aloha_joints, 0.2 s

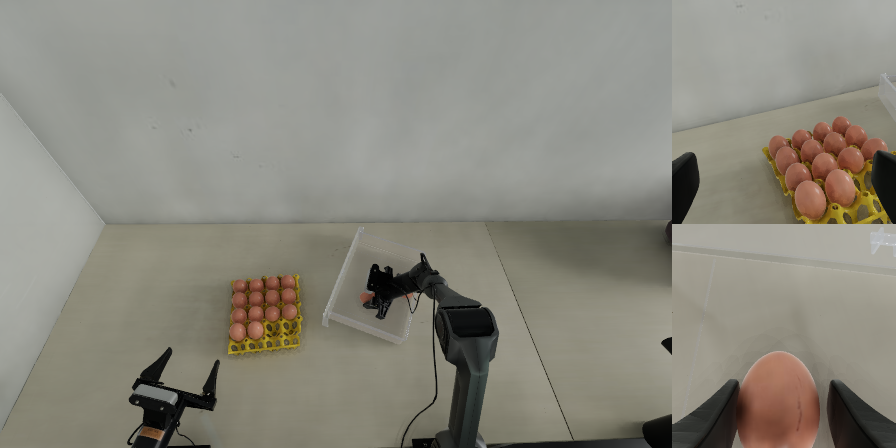R joints 2 123 -74 51 46 -110, 416 -169 31, 16 54 -83, 96 -27 1, 48. L joints -9 1 0 -21 10 28, 182 254 215, 97 -21 -12, -22 -97 -13, 98. Camera -49 -26 968, 63 -4 -78, -3 -100 3
[-0.159, 0.019, 0.006, -0.365, 0.179, 0.490, 1.00, 0.029, 2.139, -1.290, 0.890, 0.809, -1.923, 0.49]

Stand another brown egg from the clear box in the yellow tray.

[-0.159, 0.019, 0.006, -0.365, 0.179, 0.490, 1.00, 0.021, 2.141, -1.293, 0.888, 0.831, -1.927, 0.40]
